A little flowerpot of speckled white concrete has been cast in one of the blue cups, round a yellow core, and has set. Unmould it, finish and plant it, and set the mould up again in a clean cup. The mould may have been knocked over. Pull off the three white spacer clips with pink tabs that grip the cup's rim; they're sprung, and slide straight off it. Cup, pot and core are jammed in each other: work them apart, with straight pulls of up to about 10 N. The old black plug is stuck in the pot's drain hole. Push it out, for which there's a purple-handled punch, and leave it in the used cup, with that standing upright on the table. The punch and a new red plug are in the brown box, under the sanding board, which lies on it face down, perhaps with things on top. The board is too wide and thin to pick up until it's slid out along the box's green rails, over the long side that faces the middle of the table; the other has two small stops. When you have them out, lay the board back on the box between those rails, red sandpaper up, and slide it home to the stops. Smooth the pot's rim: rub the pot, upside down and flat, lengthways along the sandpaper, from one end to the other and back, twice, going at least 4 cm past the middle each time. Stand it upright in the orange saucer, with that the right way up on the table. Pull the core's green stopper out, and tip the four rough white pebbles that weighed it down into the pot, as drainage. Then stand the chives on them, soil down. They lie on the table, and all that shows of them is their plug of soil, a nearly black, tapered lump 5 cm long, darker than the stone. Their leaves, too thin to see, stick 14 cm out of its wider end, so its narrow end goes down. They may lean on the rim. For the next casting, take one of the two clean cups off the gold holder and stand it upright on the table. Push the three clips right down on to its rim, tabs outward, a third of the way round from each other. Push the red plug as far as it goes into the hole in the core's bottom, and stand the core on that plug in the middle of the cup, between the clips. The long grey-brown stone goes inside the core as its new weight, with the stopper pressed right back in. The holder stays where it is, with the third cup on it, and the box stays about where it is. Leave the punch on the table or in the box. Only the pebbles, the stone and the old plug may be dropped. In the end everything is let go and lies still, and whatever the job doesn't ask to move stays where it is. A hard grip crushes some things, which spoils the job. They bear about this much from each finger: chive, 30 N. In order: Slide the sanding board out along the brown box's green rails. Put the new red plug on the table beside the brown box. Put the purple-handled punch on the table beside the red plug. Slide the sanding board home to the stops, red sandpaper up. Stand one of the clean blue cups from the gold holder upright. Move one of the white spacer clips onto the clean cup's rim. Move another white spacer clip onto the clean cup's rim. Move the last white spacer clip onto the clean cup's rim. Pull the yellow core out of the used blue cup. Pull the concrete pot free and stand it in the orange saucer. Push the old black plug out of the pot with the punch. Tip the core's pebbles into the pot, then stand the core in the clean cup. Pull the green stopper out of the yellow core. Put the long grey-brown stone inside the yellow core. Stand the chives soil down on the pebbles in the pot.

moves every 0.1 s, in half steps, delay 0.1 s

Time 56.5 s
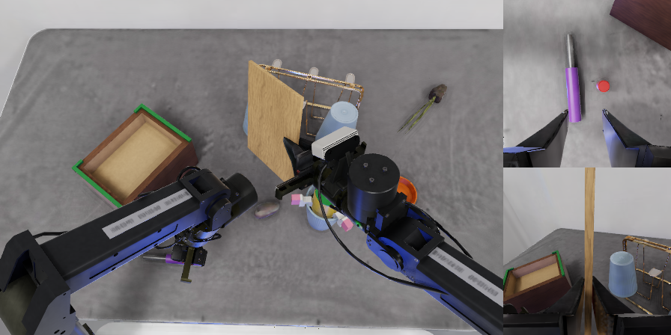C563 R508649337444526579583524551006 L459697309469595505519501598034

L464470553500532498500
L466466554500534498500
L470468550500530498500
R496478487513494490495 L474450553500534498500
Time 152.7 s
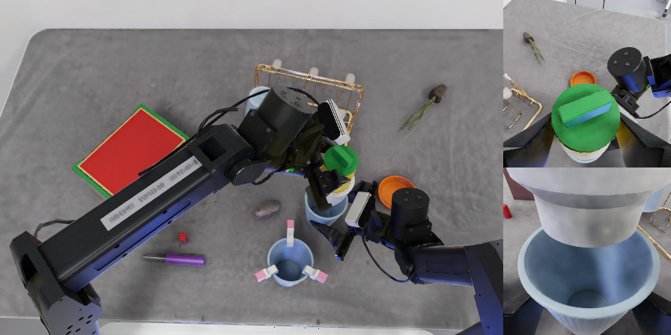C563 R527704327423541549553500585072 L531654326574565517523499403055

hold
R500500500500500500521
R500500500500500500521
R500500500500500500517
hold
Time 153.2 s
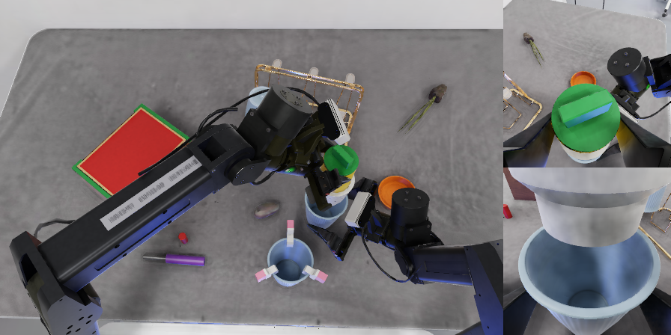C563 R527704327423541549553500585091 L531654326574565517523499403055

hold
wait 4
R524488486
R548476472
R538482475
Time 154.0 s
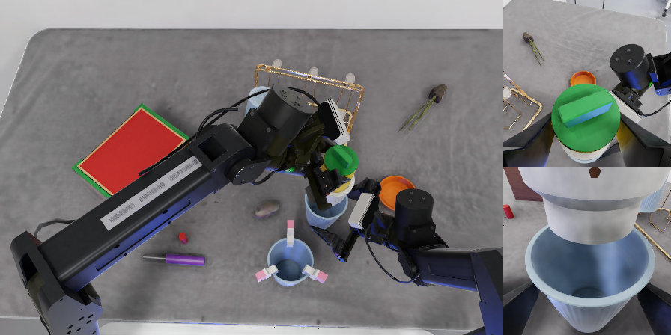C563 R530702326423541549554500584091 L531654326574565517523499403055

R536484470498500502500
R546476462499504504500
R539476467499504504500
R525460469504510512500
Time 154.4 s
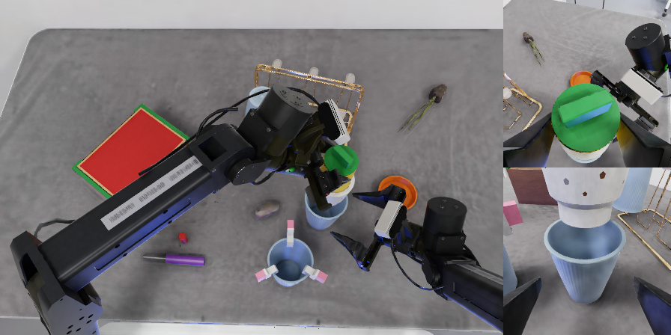C563 R539696320424539552556501583091 L531654326574565517523499403055

R521438470511516518500
R509410492518504523500
R496396515520490525500
R480410526516486522500
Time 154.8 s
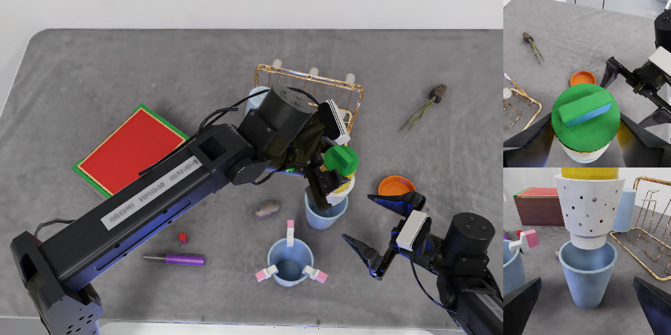C563 R541684317422526557559500580091 L531654326574565517523499403055

R468432528511486518500
R479464518506492511500
R493482509503498506500
R501490504
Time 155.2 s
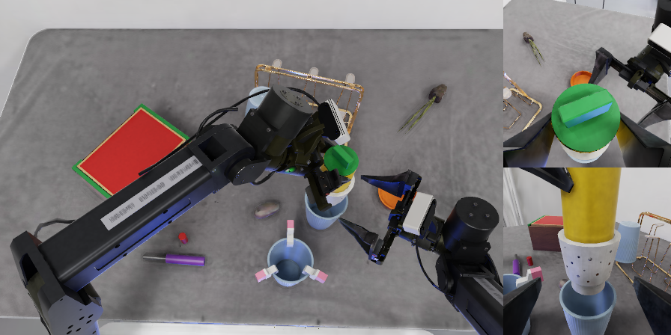C563 R537674320416515553553500585091 L531654326574565517523499403055

R501494504
R501494504
R501494504
R500494502
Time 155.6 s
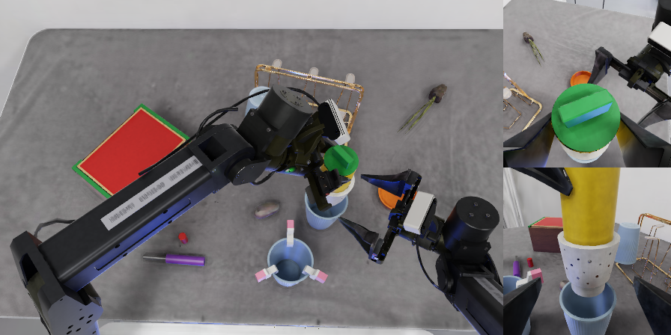C563 R537674321416514553553501585091 L531654326574565517523499403055

hold
hold
hold
hold
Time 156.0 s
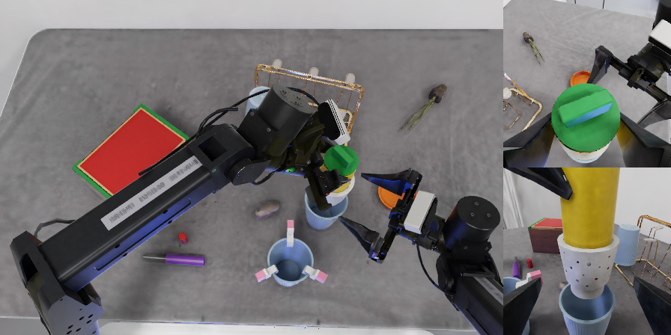C563 R537673321416514553553500585091 L531654326574565517523499403055

R486506511500500500491
R472508517500500500491
R473506521502502500494
R483502517
R486500514
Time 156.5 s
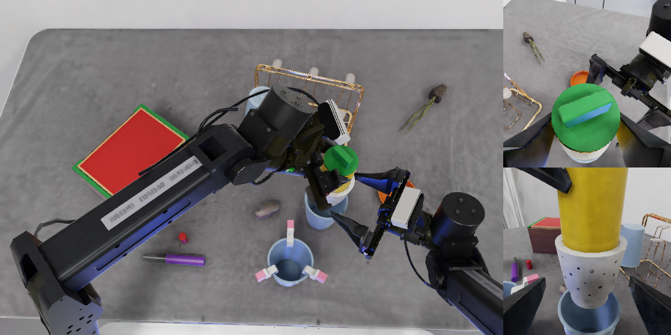C563 R532675324416514552553501585083 L531654326574565517523499403055

R486500512
R487500510
R489502510
R489502510
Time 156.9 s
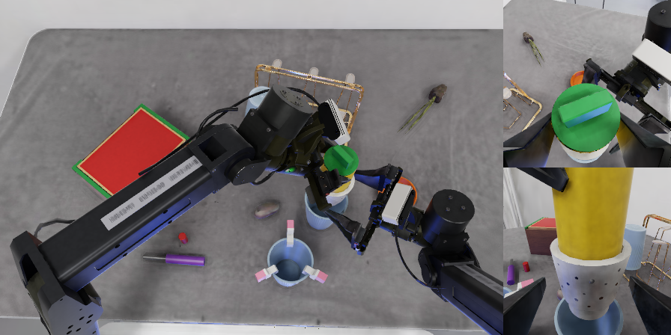C563 R530676325416514552553500585082 L531654326574565517523499403055

R487500510
R489500510
R495500507
hold
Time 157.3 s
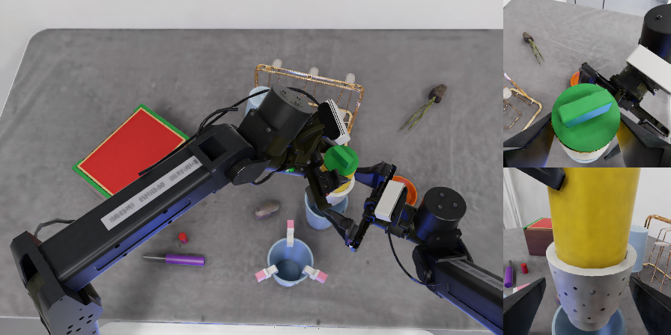C563 R527676326416514552553500585082 L531654326574565517523499403055

hold
hold
R502500500502500500460
R500500500500500500460
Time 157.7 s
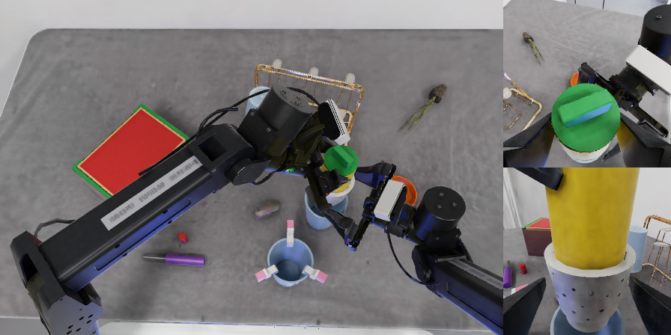C563 R527676327416514553553500585075 L531654326574565517523499403055

R500500500500500500460
R500502500500500500460
R500502500500500500460
R500500500500500500460
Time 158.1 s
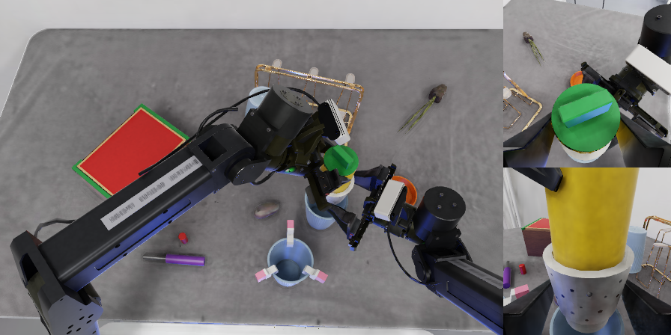C563 R527676327416514553553500585062 L531654326574565517523499403055

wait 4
L500492500
L500484500
L498460500
R502504500 L498436498
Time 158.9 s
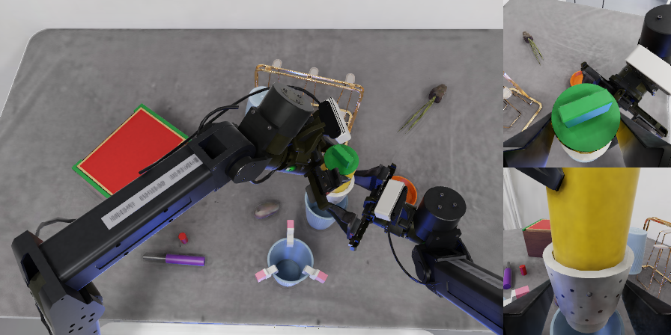C563 R527674327416513552553499585062 L531653326573567516523499403055

R502508500 L500420498
R504518499495502497490 L500406498
L490432502498500500490
R498484500506498501490 L480482501489502510490
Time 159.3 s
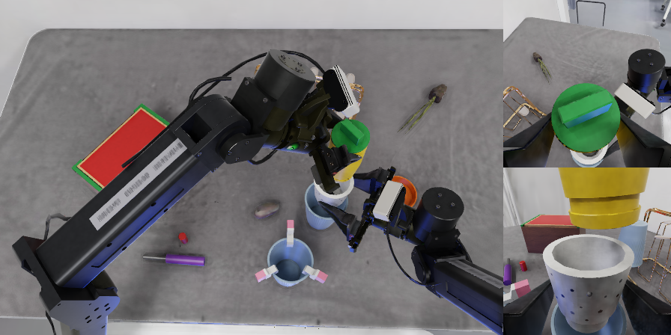C563 R528678327417516553554502584062 L532634327577561519522502403055

R498484500506498501490 L465500524495502507490
R498488500 L457492544506500497490
R498494500 L458480554511500490490
R498496500 L462498551511498490490
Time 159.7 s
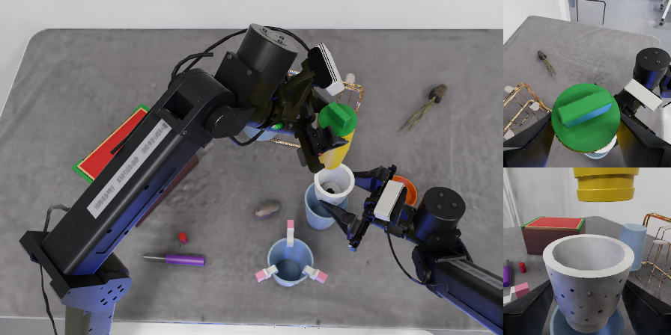C563 R528676327417515553554500584062 L526632333576562518523501403055

L463522547505498495490
L463538549504498499490
L463548545502498502490
L461552537500498502490
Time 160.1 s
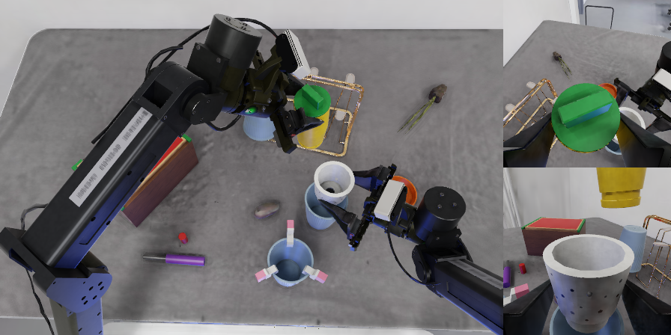C563 R528676327416514553553500585062 L517637344577559523525504403055

L462552531498498502490
L478532516
L476534512498498502490
L470546513496498503490
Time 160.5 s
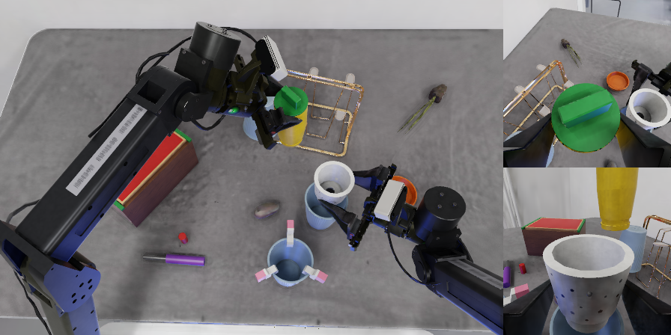C563 R528676327416514553553500585062 L512645349576561524527503404055

L459560519495498505490
L472542515497498505490
L473540507496500503490
L468548505496500503490
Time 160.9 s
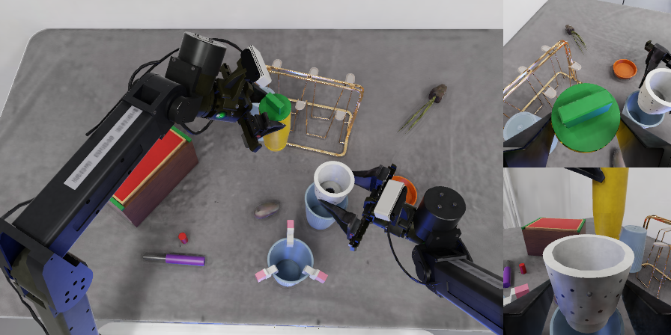C563 R528676327416514553553500585062 L506654352574563524529502404055

L457566509493500505490
L471544507495500505490
L472538503494502503490
L465550500494504501490
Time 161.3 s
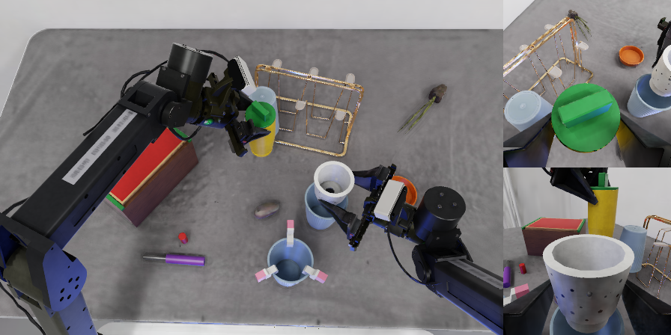C563 R528676327416514553553500585062 L499663355572565523530500405055

L454568502490502504490
L468544501494500503490
L472536505500508500490
L463546510501512496490
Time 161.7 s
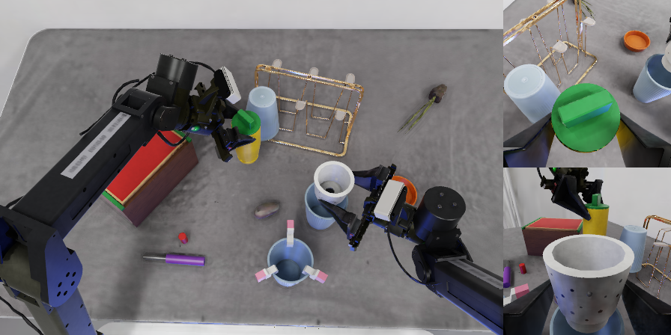C563 R528676327416514553553500585062 L492671356571567521530498405055

L454556514500512498490
L471560509498508500490
L493552497498508498490
L505544491497506496490
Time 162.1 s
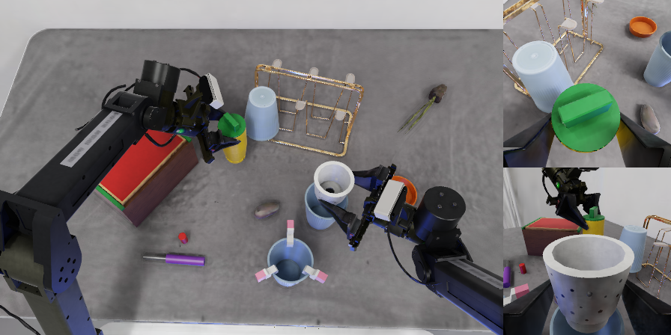C563 R528676327416514553553500585062 L486680360572566520526500403055

L505538491497504496490
L503528491
L501524492
L500524490494504499490
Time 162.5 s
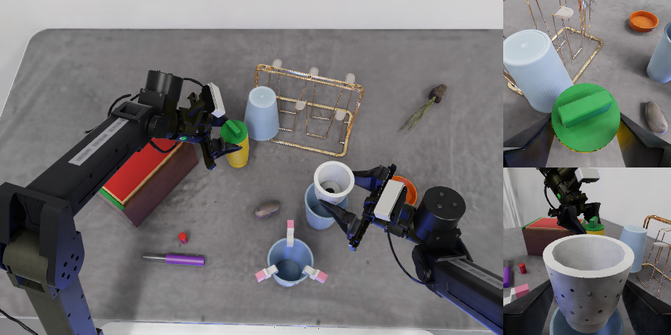C563 R528676327416514553553500585062 L486685360574565519524501403055

L500526490494502499490
L500528490494502499490
L500526490
L500526490494502499490
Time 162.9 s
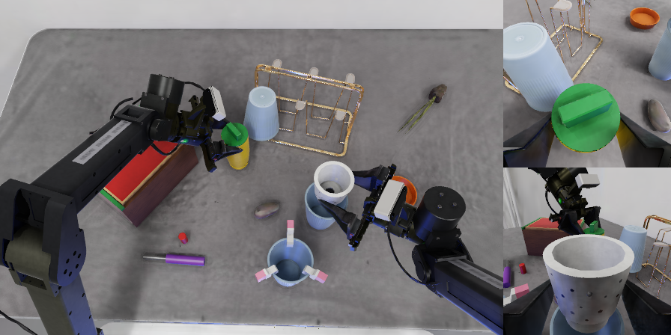C563 R527676327416514553553500585062 L486688360574565519524501403055

L498520488494502499490
L498514488494502499490
L500510490
L500510490
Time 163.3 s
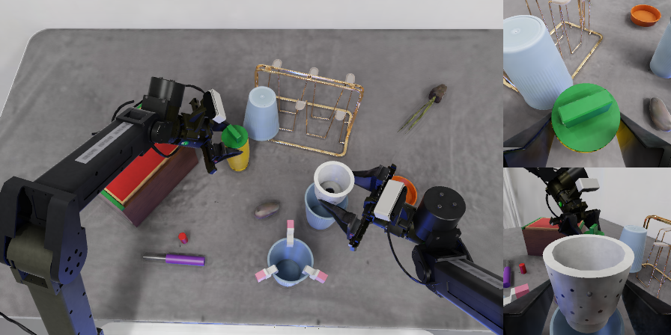C563 R527676327416514553553500585062 L486690360574565519524501403055

L500510488
L500508490
L499508492
L499506494
L499504494
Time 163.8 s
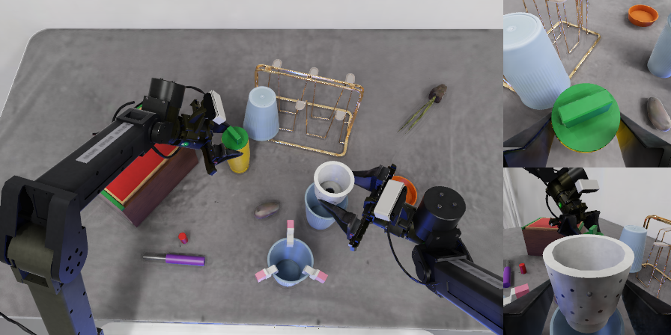C563 R527676327416514553553500585062 L486690359574565517523499403055

L499504496
hold
hold
hold
L500500500500500500522
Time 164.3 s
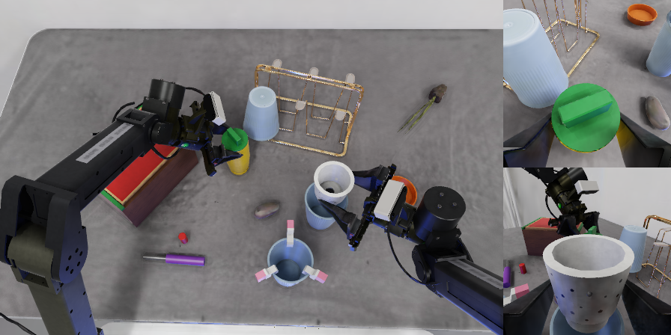C563 R527676327416514553553500585062 L486691359574565517523499403055

L500500500500500500522
L500500500500500502518
L496502503
L496504503
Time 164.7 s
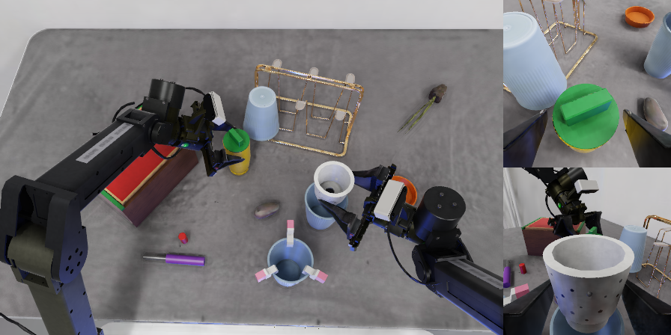C563 R527676327416514553553500585062 L487690358575564516522498402076

L496504501
L498504500
hold
hold
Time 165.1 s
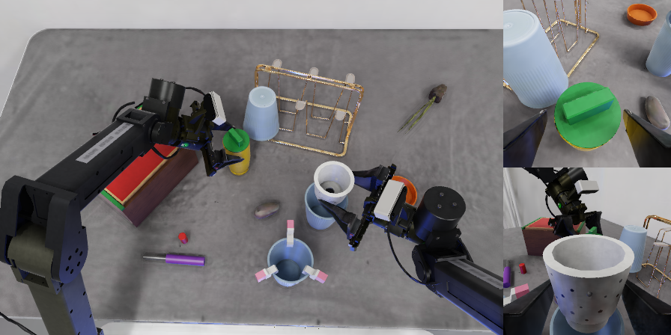C563 R527676327416514553553500585062 L486691359574565517523499403076

L473476494
L445454487
L437432472497500507500
L448428456492504512500
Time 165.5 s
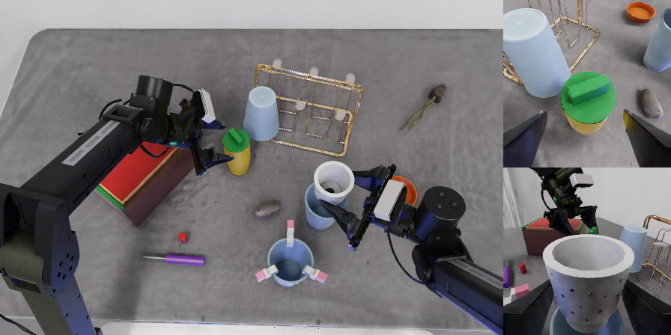C563 R527676327416514553553500585062 L478684357572567518524499403076

L469448434486506523500
L479470424483508533500
L489488447488504526500
L487498445490506526500
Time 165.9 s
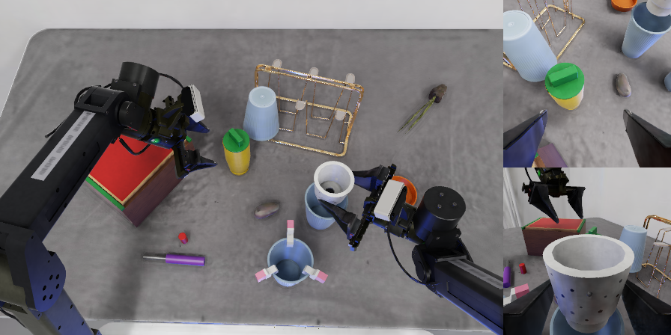C563 R527676327416514553553500585062 L474675347563577510520496402076

L480504438489506534500
L478518429490510540500
L474532431492510540500
L479528457496506525500
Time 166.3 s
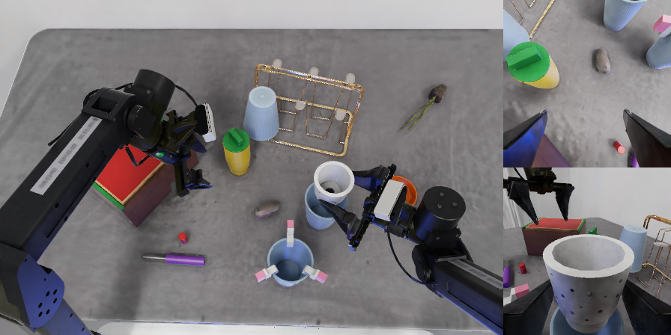C563 R527676327416514553553500585062 L471678334542591502515495401076

L481534461498506523500
L484544454498508527500
L489544455498508525500
L491540455498508525500
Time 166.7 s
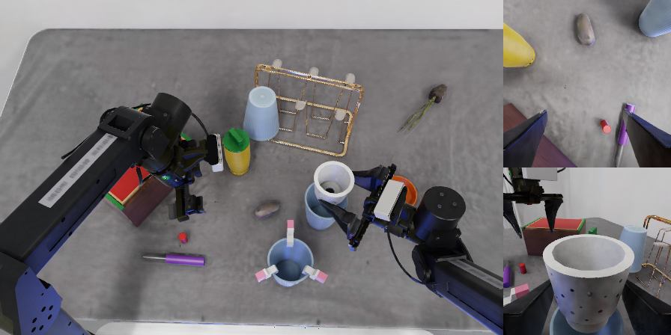C563 R527676327416514553553500585062 L468685326529596498511495401076

L488542451501510528500
L490536453500508524500
L488530449502510526500
L485528448503512530500
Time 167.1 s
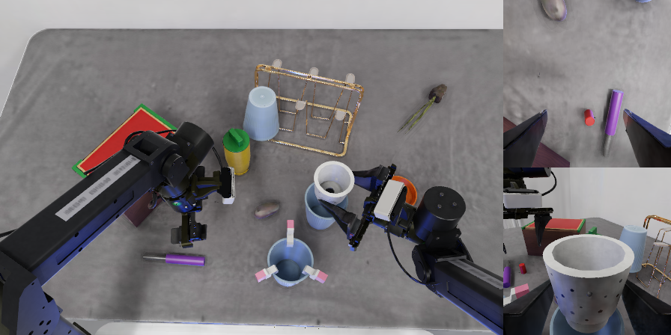C563 R527676327416514553553500585062 L466693316510599496503496400076

L489520459502508522500
L486516464504506522500
L484514462504508524500
L486512462504510524500
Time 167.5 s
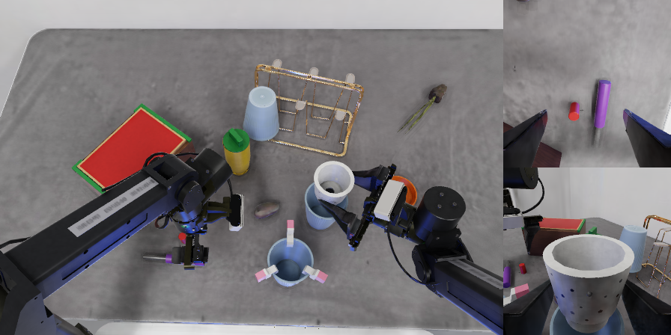C563 R527676327416514553553500585062 L465697308495600499495499400076

L486506478503504516500
L488510486502502510500
L488516490501500506500
L490518491501500506500
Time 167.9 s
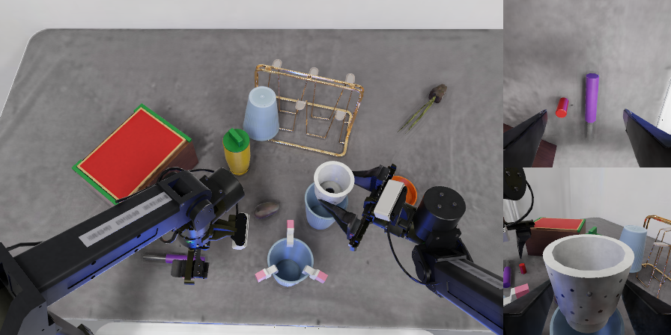C563 R527676327416514553553500585062 L464699305487599500492499400076

L493514495
L495514495503502504500
L493516493
L493514493501502504500
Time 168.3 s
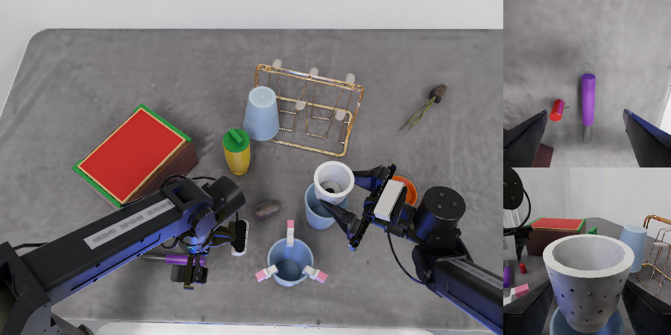C563 R527676327416514553553500585062 L463702304485599501490500400076

L495510495
L497504496
L498502498
hold
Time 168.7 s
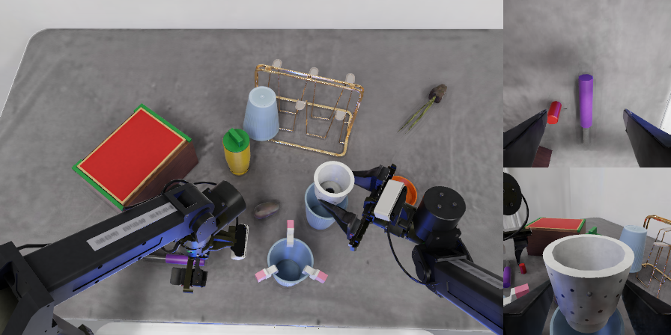C563 R527676327416514553553500585062 L462703303484599502490500401076

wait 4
L498500498500498502460
L498500498500500502460
L498500498500500502473
L498500498498500500491
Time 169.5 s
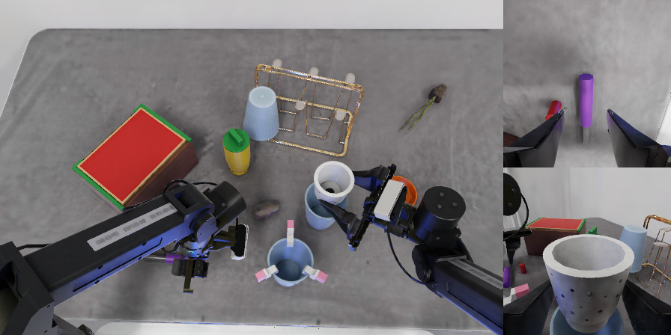C563 R527676327416514553553500585062 L462703303483599502490500400040

hold
hold
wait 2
L498516500
L496532501
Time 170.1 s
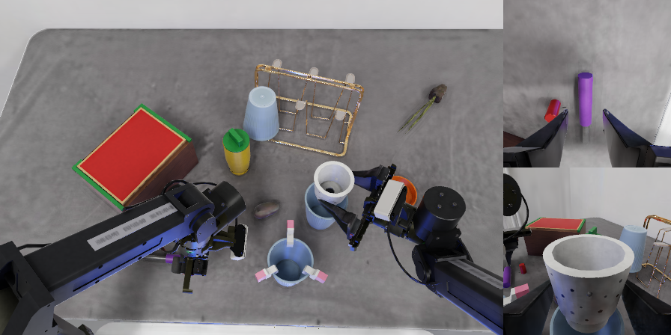C563 R527676327416514553553500585062 L462704303483598501490500400035

L496536503
L501530506
L501524506
L501514504
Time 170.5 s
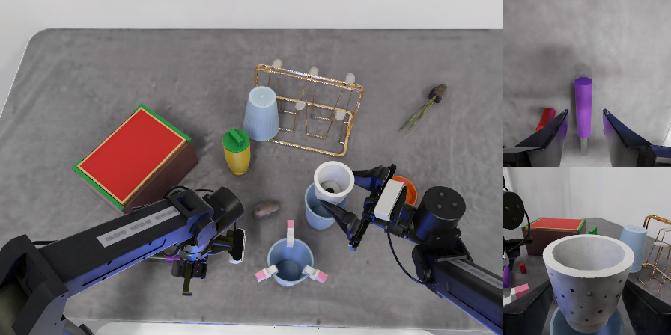C563 R527676327416514553553500585062 L460710303482598501490499401035

L502512502
L502514502
L500516502
L501516504
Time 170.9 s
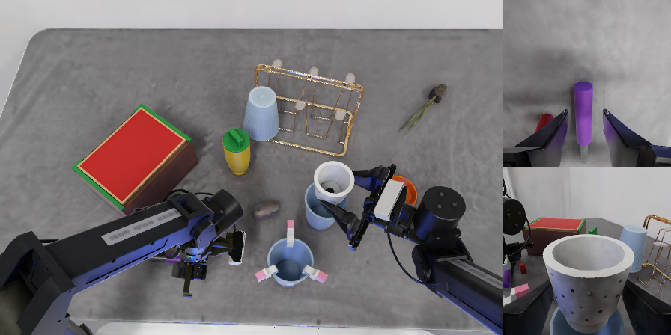C563 R527676327416514553553500585062 L460713303482598501490499401035

L501516504
L500512502
L502506502
hold
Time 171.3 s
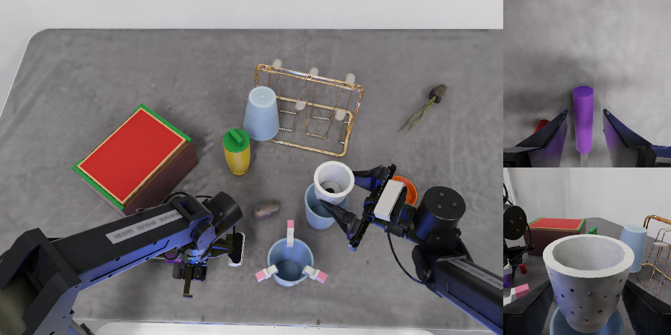C563 R527676327416514553553500585062 L460715303483598501490499401035

hold
hold
L502500502502502500466
L500500502502502500466
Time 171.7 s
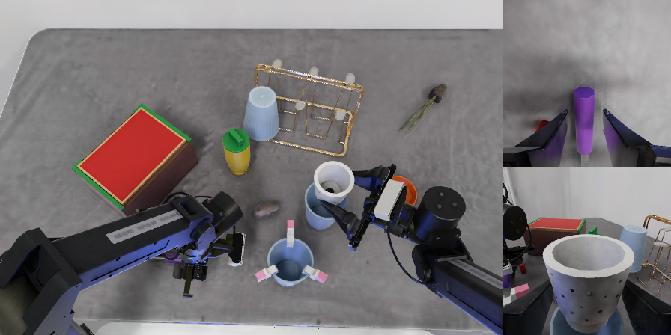C563 R527676327416514553553500585062 L460715303483599501490500401021

L500500500500502500480
L500500500500500500484
L500500500500500500484
L500500500500500500484
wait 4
L500462500
L500426500
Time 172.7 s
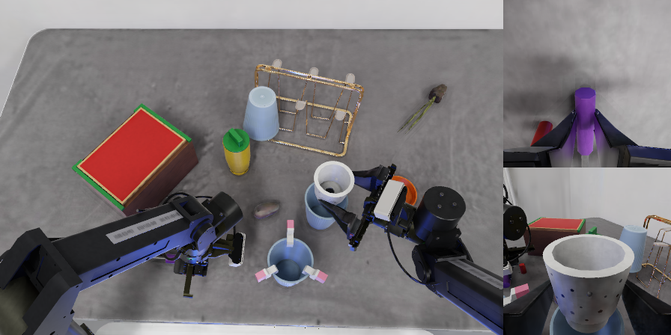C563 R527676327416514553553500585062 L460714303483598501489499401017

L515408504502496489490
L527412506503490481490
L542426509503486471490
L553438512504482465490
